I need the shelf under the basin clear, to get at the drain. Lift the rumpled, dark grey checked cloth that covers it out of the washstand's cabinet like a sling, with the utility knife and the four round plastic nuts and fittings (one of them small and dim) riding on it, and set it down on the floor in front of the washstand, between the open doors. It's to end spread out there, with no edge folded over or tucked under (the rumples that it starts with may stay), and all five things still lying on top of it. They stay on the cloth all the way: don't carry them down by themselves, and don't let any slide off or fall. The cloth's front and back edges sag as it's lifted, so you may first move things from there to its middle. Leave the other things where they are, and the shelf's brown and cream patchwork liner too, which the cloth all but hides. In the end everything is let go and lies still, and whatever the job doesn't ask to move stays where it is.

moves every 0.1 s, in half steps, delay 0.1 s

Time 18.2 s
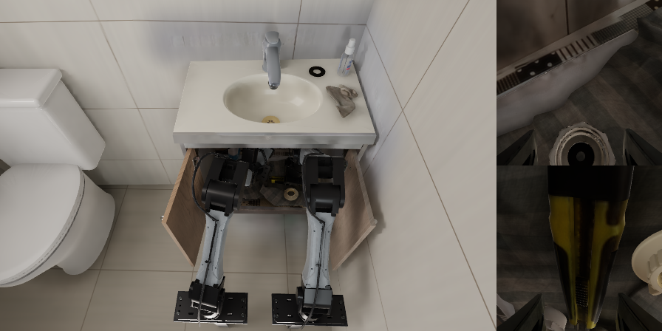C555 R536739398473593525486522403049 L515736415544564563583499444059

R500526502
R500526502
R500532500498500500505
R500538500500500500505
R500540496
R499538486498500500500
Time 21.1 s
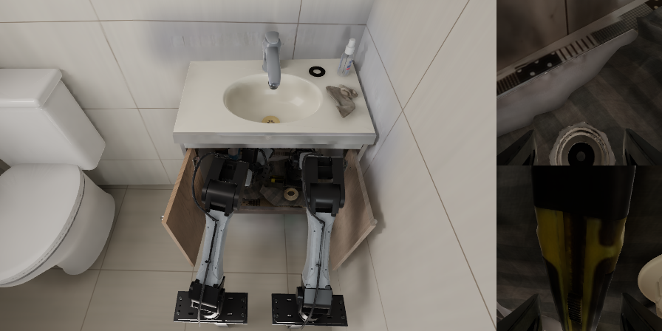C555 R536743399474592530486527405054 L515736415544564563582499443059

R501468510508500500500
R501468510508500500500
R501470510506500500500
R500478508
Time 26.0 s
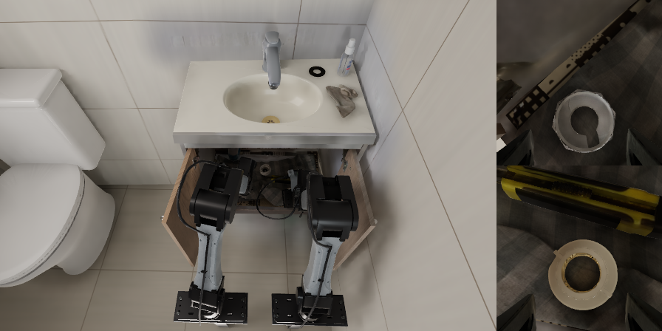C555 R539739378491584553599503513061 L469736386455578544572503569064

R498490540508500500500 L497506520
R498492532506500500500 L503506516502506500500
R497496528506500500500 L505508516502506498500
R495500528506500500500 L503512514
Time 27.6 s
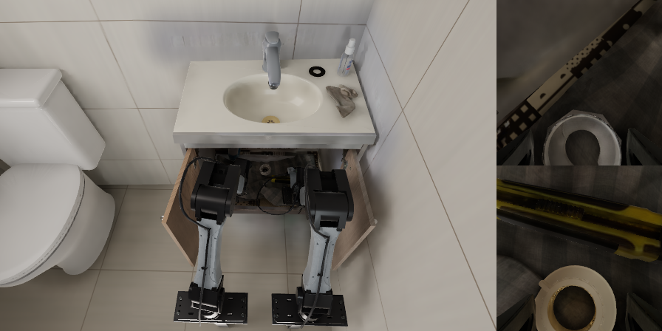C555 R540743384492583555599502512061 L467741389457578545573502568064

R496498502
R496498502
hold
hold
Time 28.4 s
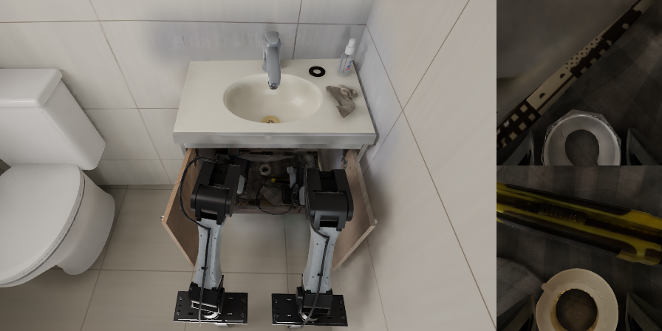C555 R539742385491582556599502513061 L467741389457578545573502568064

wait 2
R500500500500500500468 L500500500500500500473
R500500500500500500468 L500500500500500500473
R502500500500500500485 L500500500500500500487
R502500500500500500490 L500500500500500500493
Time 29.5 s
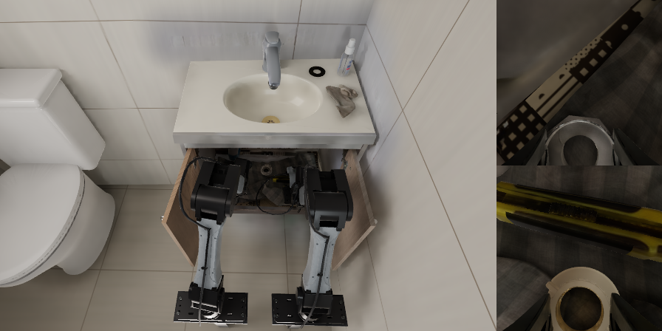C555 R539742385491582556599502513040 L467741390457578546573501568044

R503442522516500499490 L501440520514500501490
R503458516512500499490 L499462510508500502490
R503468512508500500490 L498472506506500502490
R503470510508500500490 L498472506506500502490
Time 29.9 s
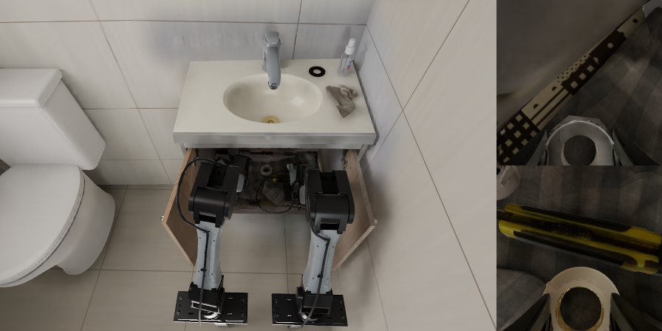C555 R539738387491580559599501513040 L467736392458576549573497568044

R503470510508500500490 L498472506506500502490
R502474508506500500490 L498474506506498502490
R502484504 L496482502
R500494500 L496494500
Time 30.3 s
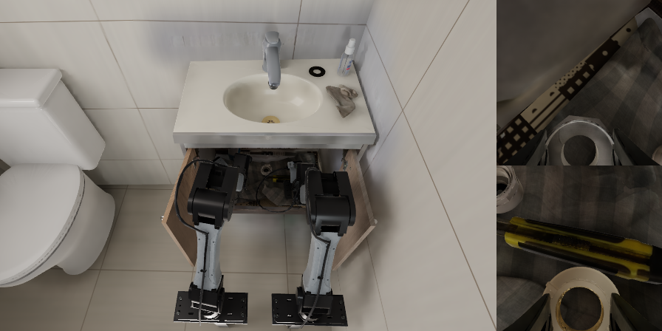C555 R539735388492578562599500513040 L467733393458575551573495568044

hold
hold
hold
hold
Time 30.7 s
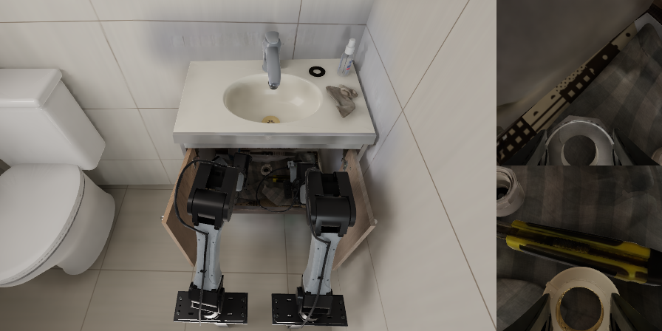C555 R539735388492578562599500513040 L467732393457574551573495568044

R499504510 L518502503498514500490
R497506522500502500490 L534502506498528502490
R494506546 L567504517496554504490
R493514560498506502490 L597514515490576505490
R487530567494506502490 L621522518486596507490
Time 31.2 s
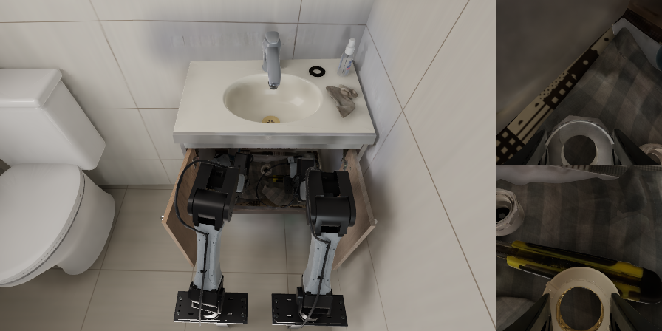C555 R539731394492576565599500513040 L471731397463571559581495558044

R483542565490508503490 L631526521486606507490
R483542563490508503490 L625532519486604509490
R485540561492508502490 L621538520486600509490
R489540551490506503490 L605542523488584507490
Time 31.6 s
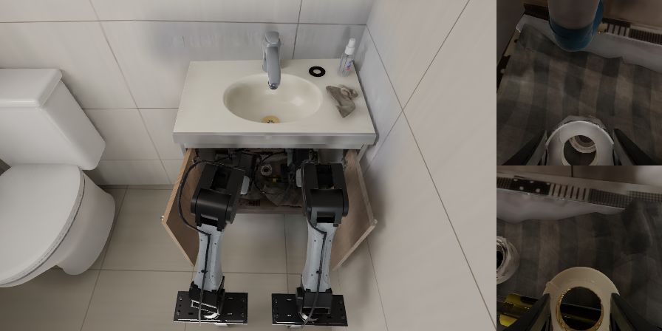C555 R537732406493576564599501510040 L488730403490572569599499516044

R490544541488506501490 L593544521490572503490
R493552522488504501490 L567548511488552501490
R493560510488504501490 L546554502486536501490
R494566498486502501490 L532554494486522499490
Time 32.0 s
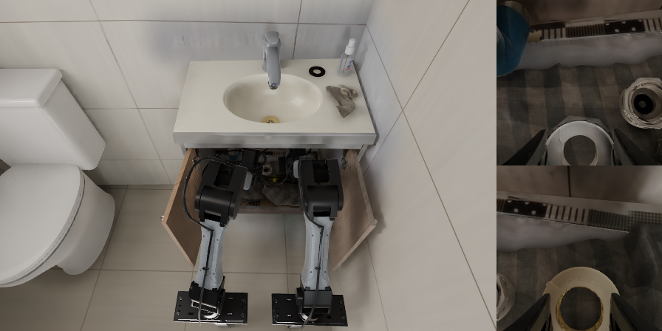C555 R537733413494578563600501509040 L499732407508574567599502486044

R494566494486502501490 L524552493488514499490
R494560494486502499490 L520550493488510497490
R494556494488502499490 L518548493490510497490
R494550496490502501490 L518544493490510497490
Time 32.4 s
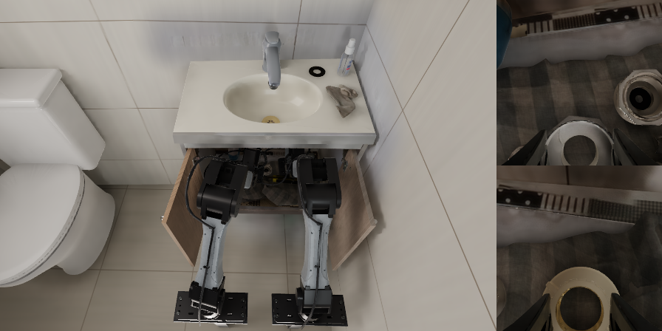C555 R537737413494580560600501508040 L500735407510576564598503482044

R494546494490500501490 L516538493492508496490
R494544494492500500490 L516534493492508496490
R494542494492500500490 L516534493492508496490
R494542492492500500490 L516532493494508496490
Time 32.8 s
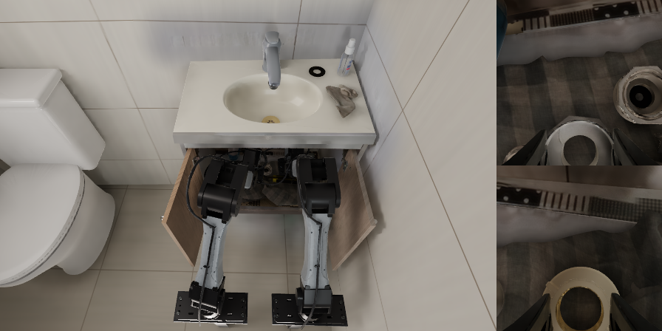C555 R537738414494581559600501508040 L500736407510577564598503481044

R496542494492500500490 L516534493494508496490
R496536492494500500490 L512528491494506496490
R496520496 L510514495
R498506500 L508506500
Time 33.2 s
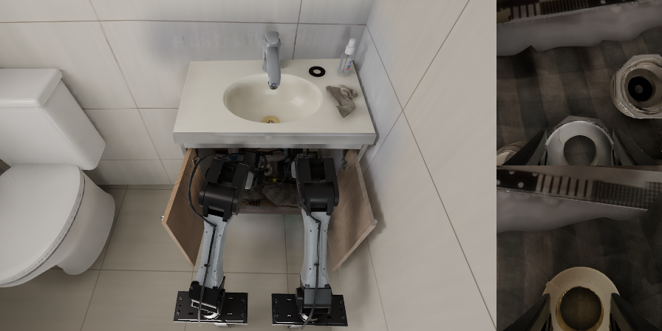C555 R536742413494582556600501508040 L501740407512578561598501479044

R498506500 L504506500
R500504500 L502506498
R500504498 L500506496
L500504496
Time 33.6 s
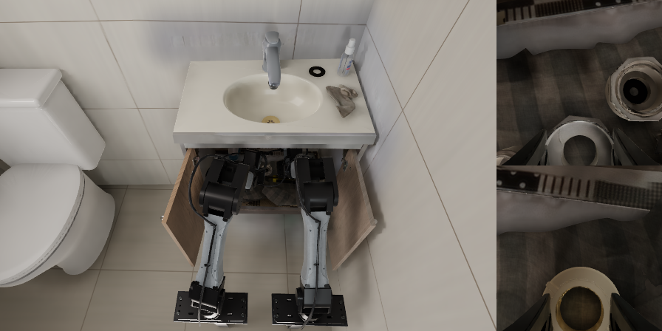C555 R536742413494582557600502508040 L502740407514578561598500478044

L500504496
R502504498 L500504496
R502502498 L500504496
L500504496
R502502498 L500504496
L500504496
L500504496
L500504496
R502502498498500500514 L500504496498500502514
R502502498498500500514 L498504498498500502512
R500502498498500500510 L498502498498500502508
L494496502
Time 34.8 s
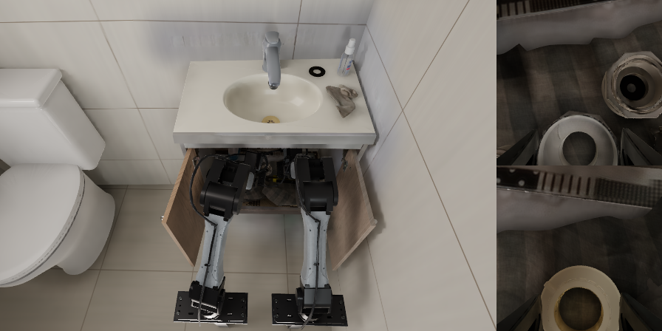C555 R536743413494582556600502508053 L503741406514579560597500478056

L494490504
L496490504
R501468510506500500500 L499466514508498498500
R501440520514500499500 L501440522514498495500
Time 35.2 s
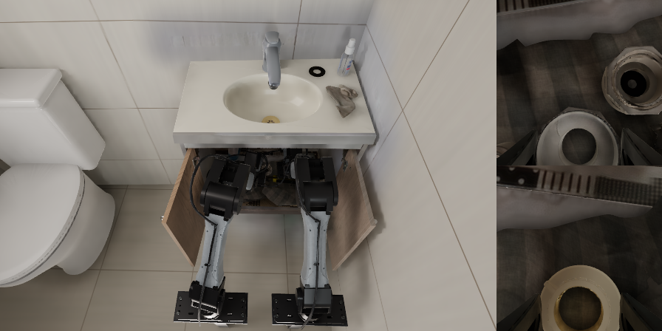C555 R536743413494583556600502508053 L503742406514579560597500477056

R501440520514500499500 L503440520514498495500
R501442520512500499500 L503442520514498495500
R501442520512500499500 L503448518512498497500
R501442520512500499500 L501456516510498497500
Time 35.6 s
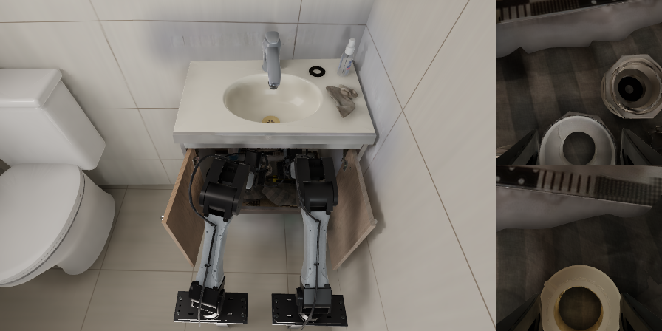C555 R536743413494583556600502508053 L503740406514578561597500477056

R501442520514500499500 L501456516510498497500
R501442520514500499500 L501456514510498495500
R501450518512500499500 L503462514508500498500
R501466512508500500500 L502476508
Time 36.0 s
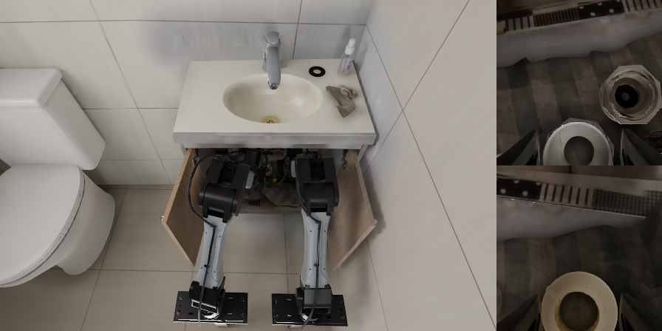C555 R536739414494581558600501508053 L503736408515576563597500477056

R500488504 L500494502
hold
hold
hold
hold
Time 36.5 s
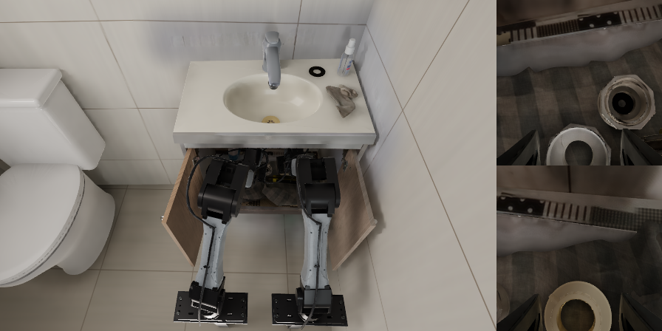C555 R536736415494580560600501508053 L503734408515575564597500477056

hold
R521498487496502494500 L474496497498496506500
R543492474493506488500 L446490495495492512500
R562488461491508482492 L420486494493488520490
R578488454489510477492 L400484497493484524490
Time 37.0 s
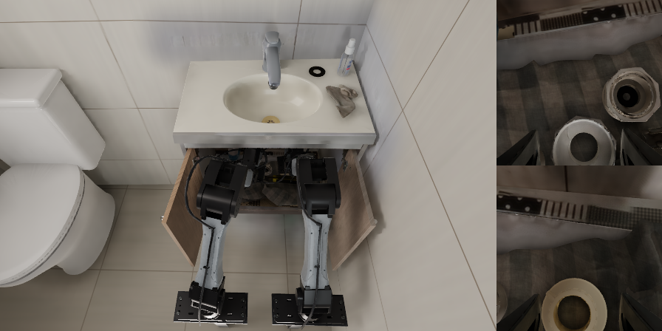C555 R538734414497580560600499507052 L500734407512578562598501478053

R587492449487510475500 L396486497491484528500
R568502458487508481500 L422492498493488524500
R566504457485508481494 L422488504495488524494
R566506455485508481494 L420482506497488524494
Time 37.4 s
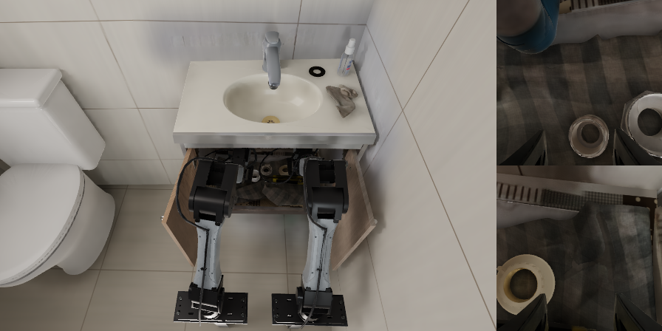C555 R548731409508582557599489502045 L487734405499583556598511485045

R570504452485508479500 L414478508497486524500
R566502457487508481500 L420476510499486522500
R554504461487506485500 L434478509499490518500
R544508464489506487500 L446482509499492516500
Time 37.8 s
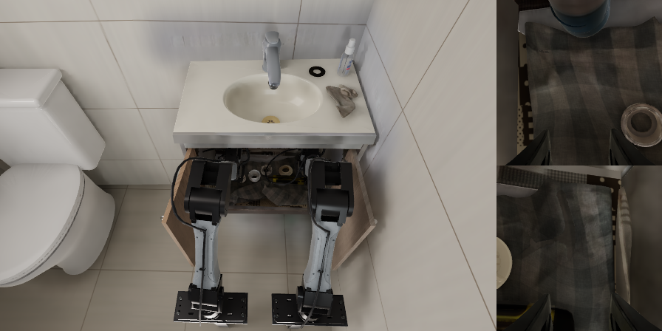C555 R557730404518583552598480499041 L476733404488584552597520490041

R536510468489504489500 L452484508499492514500
R532510470489504491500 L458484508501492512500
R529508472492504492500 L464488508501494512500
R527508473492504494500 L466488508501494510500
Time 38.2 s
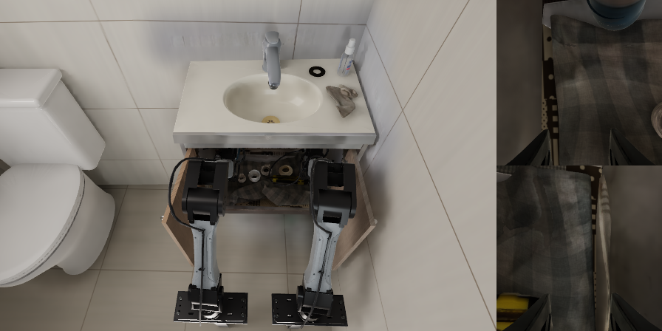C555 R562730402523584550597475498041 L470732403482585550597525492041

R525508473492504494500 L466488508501494510500
R525510475492504494500 L466488508501494510500
R523510475490504495500 L468490508500494508500
R517512477492502496500 L474492507500494508500
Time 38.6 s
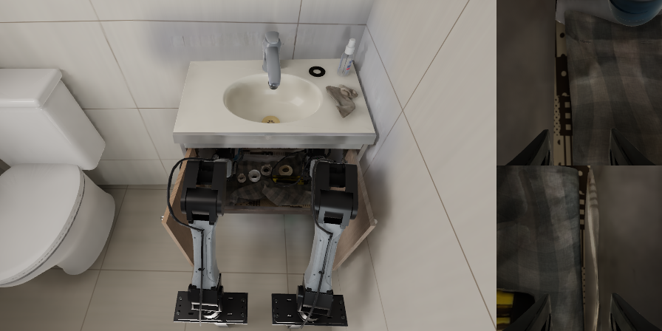C555 R564730400526583549596472496041 L467731403479585549596528494041

R513510479492502498500 L480492507500496506500
R511508483494502498500 L484494507500496506500
R511508483 L486494507
R509508485 L486494509
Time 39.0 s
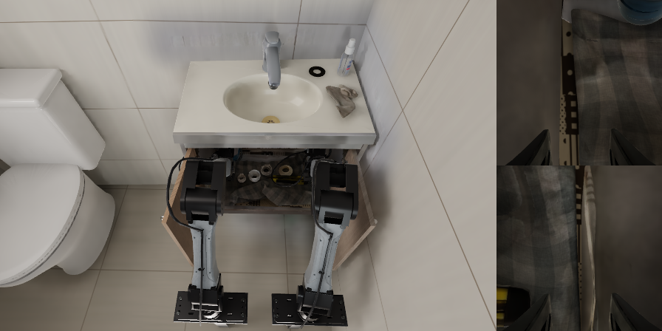C555 R565730400527584547596471496041 L466731403477585548596529495041

R509508484 L486496507
R507508486 L488498505
R505506490 L492502500
R502504496 L496504500
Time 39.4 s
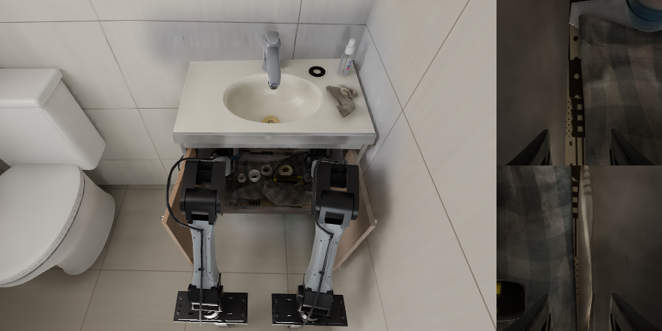C555 R566730398528584546596471496041 L465730404475584549595531496041

L498506500
L500506498
L500506498
L500506498
L500506498
L500506498
L500506498
L500506498
L502506498
R502530506500500500492 L500534502
R505552512500500500492 L498558504
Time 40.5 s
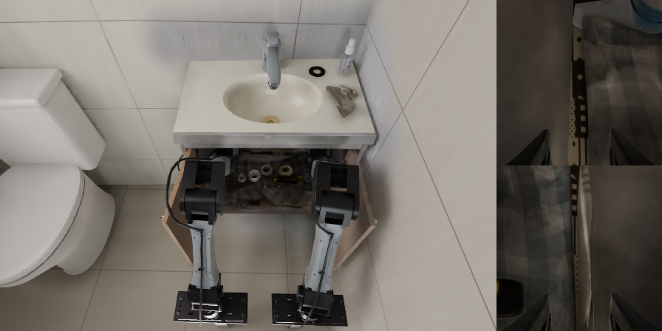C555 R566731398528585546595470496039 L464730405475583549595531496041

R507570514 L496572502
R506590504492500502500 L496568496
R504584500492500502500 L498554496
R502564504 L500544494
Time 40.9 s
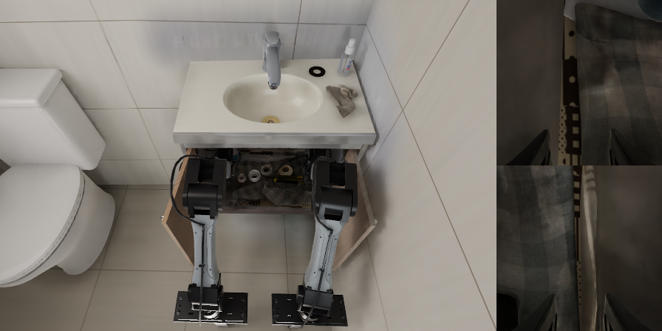C555 R567737399528584546595470496033 L464739406474583549595531497041

R500552506 L502540492
R498552504 L501536490
R498552500 L501534488
R498550498 L501534486
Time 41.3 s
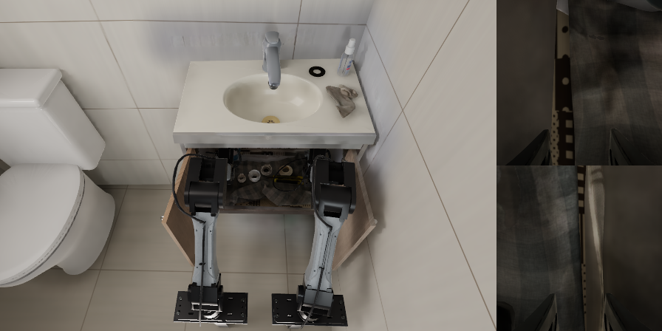C555 R567741400528584547595470495033 L463743407474583550595531497041

R498548496 L501534482
R498550492 L501536478
R497550490494498502500 L501538474494502498500
R497550486492498502500 L501538472492502498500
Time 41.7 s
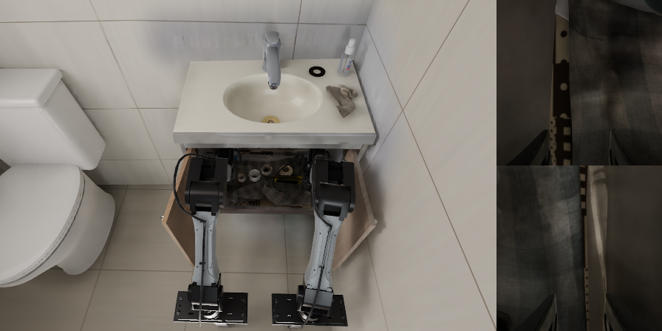C555 R568743401529583548595470495033 L464743408474582551595531497041

R497548486492498502500 L500536470492502498500
R497544488494498502500 L500536470492502498500
R495544488494498502500 L500536470490502499500
R495544488492500502500 L500534470490500499500
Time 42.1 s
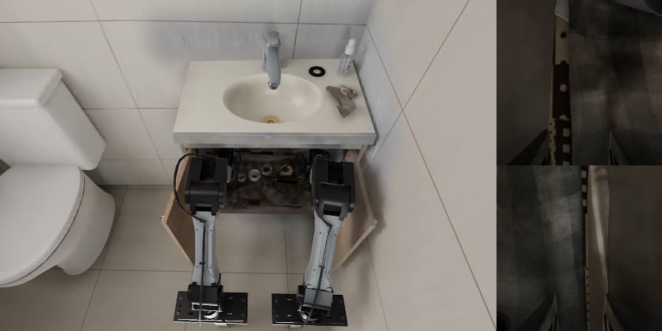C555 R568743400529583548595470495033 L464744408474581552595531498041

R495542488492500502500 L501534472490500499500
R495536490494500502500 L501532474490500499500
R495532490494500502500 L501528476490500499500
R495528490494500502500 L501528476490500499500
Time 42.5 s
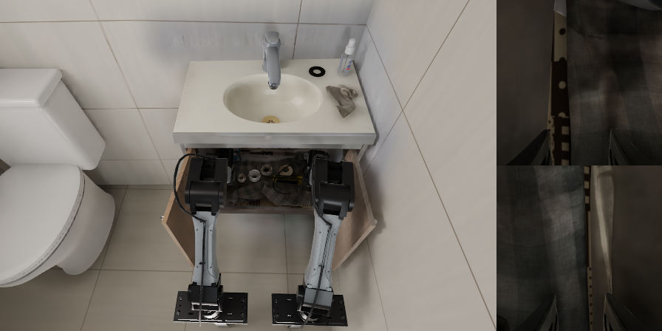C555 R568745400529583548595470495033 L464744407475581553595531498041

R497526490494500502500 L499524480492500500500
R495526490494500502500 L499524480492500500500
R495526490494500502500 L499524480492500500500
R495526490494500502500 L499524480492500500500
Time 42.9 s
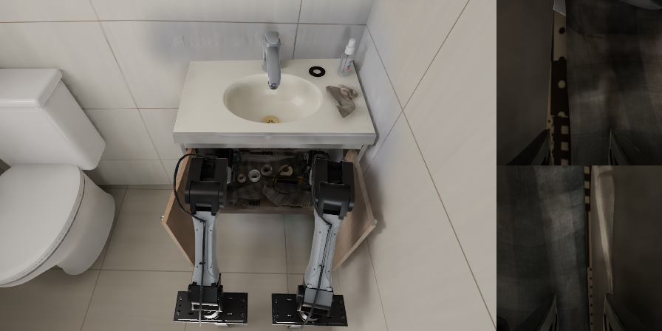C555 R568745400529583548595470495033 L464745407475581553595531498041

R495526490492500502500 L499522482492500500500
R495526490492500502500 L499522480492500500500
R495526490494500502500 L499522482492500500500
R495526488494500502500 L499522482492500500500
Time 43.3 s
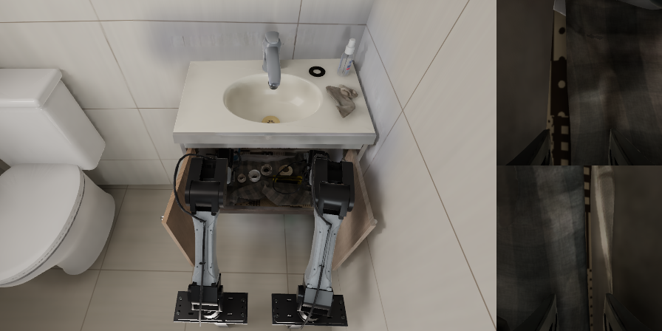C555 R568745401529583548595470495033 L464745407475581553595531498041

R495526488492500502500 L499522482492500500500
R495526488494500502500 L499522482492500500500
R495526488494500502500 L499522482492500500500
R495526488492500502467 L499522482492500500460
R495526488492500502467 L499522482492500500460
R495526486492498502487 L501522482492500498485
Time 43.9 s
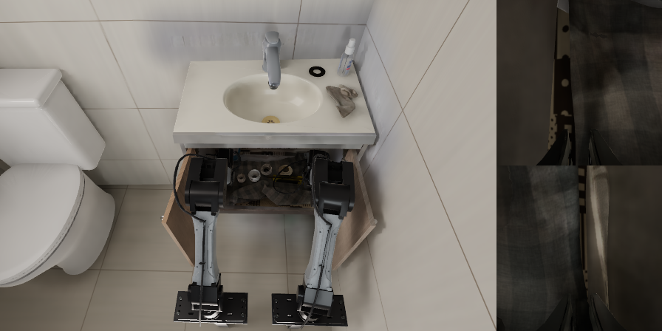C555 R568745401530582548595469495012 L462745407473581552595532499012

R493526486494500504492 L513520485492504498492
R493522486494500504492 L511516487492504498492
R493520486494500504492 L511514487494504498492
R493520486494500504492 L511512489494504500492
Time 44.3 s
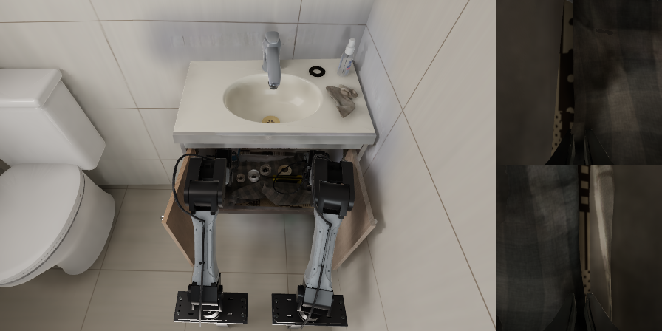C555 R568746401530583548595468496009 L461746406473581552595531500009

R493520486494502504492 L511514489494504500492
R493518488496502504492 L509514489494506500492
R493516490 L509512489494506500492
R493518488496502504492 L509512489494506500492
R493518488496502504492 L509512489494506500492
R493518488496502504492 L509512489494506500492
R493518488494502504492 L511512489494506500492
R493518486494502504492 L509512489494506500492
R495516490 L509512489494506500492
R493516490 L511512489494506500492
R493516490 L511512489494506500492
R493516490 L509512489494506500492
R496498492496502494492 L502494494495506510492
R494478494495502484492 L492476500493504520492
R495456488499504480492 L494452494495504524492
R497432482501506476492 L495430490501504526492
R491408474505506484492 L503406486505504520492
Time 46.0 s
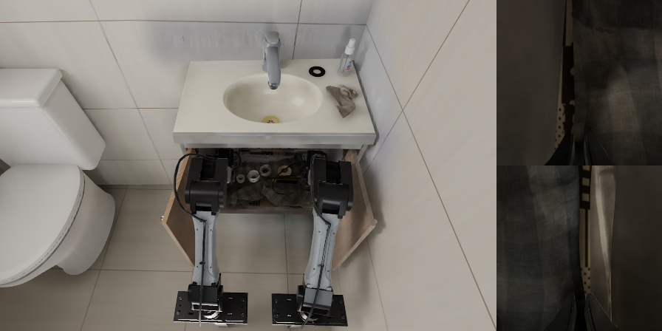C555 R568745399533582546593464497009 L461745404468582548593537500009

R489388477509508489492 L511382489513504511492
R485370479518508497492 L522362495520502503492
R479352489528508499492 L528344505530502498492
R483364513532508500492 L528356529534502496492
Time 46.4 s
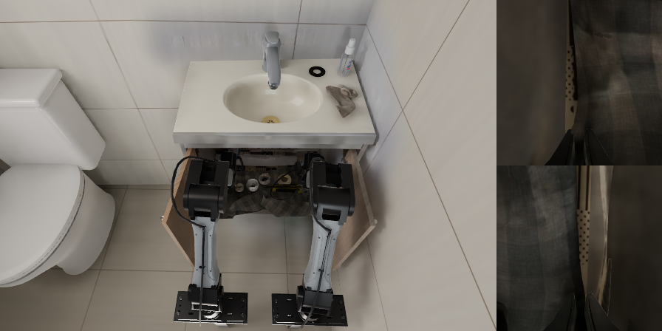C555 R566741388536585538592461500009 L461741393463584540591542496009

R484368503530508500492 L525362519534500494492
R487376479526508503492 L528366497532500492492
R491380476526508501492 L526374493530500492492
R494388498530506500492 L514390499528498495492
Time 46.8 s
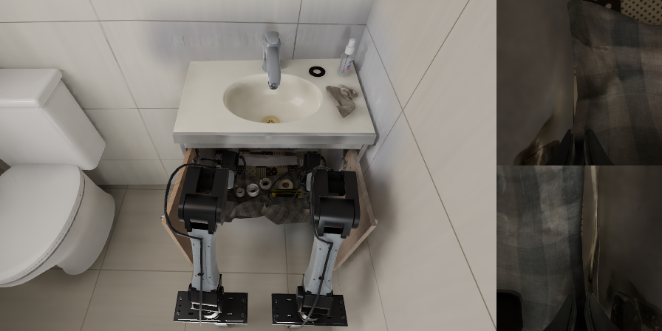C555 R563732381535586538593462499009 L463731386464583542591541495009

R501402510528506497492 L509404520530496494492
R503412510524506497492 L509410522528498497492
R503414512524506495492 L509408528528498497492
R503412516526506495492 L510406532530498496492
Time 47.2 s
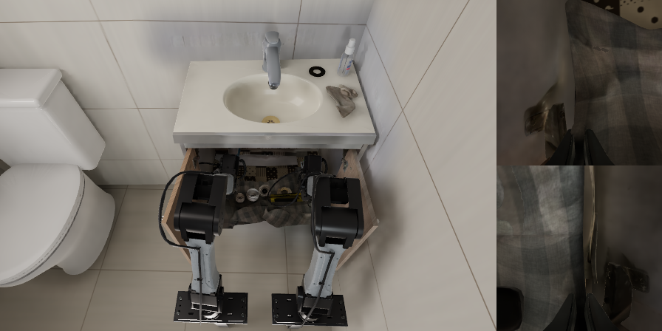C555 R562729376534586538593464498009 L464728381464584541591541496009

R505412516526504495492 L510408532530498496492
R505412516526504495492 L508408530530498496492
R505414520526504495492 L508410534530498496492
R505416526526504495492 L510412542530498496492
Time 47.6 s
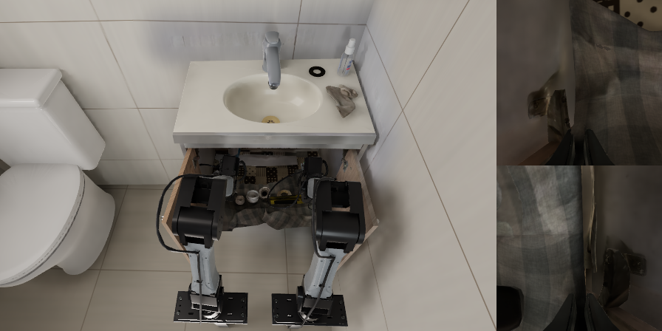C555 R562727374534586537593464498009 L464727378464585540591540496009

R506418530526504495492 L510416546530498496492
R508420530526504493492 L506416548532498498492
R508420530526504493492 L503414548532496498492
R508420530526504493492 L501414548532496498492
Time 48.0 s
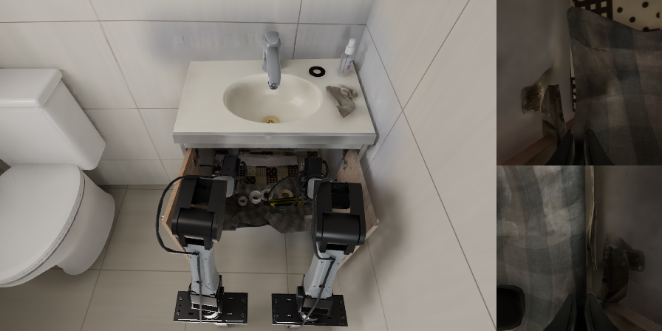C555 R562727373534586538593464498009 L465727377466585539592539494009

R507428528524504495492 L500420546530496498492
R507444522520504495492 L498436538524496501492
R509464516514504495492 L497456528516496501492
R508478508508504496492 L495472518510496503492
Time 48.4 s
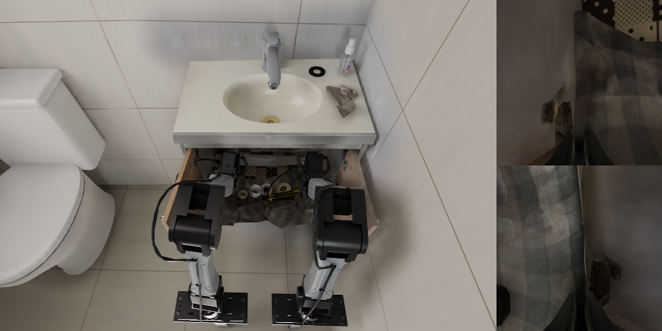C555 R562719376535582545593464494009 L466719381467582548593538498009

R504490504 L493484510506498504492
R502494504 L494490506
R500496504 L496494504
R500496504 L498496502
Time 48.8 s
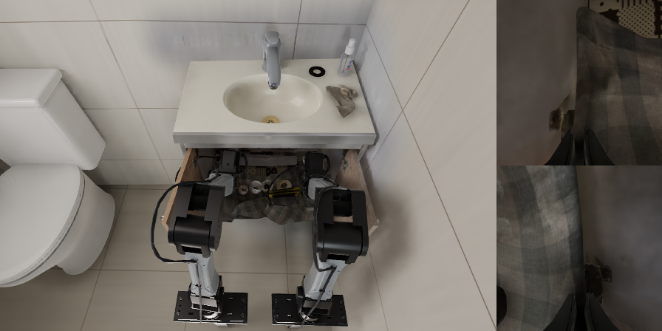C555 R562718377537581546592462492009 L466717383466580550592539500009

R500496502 L498496502
R500496502
hold
hold
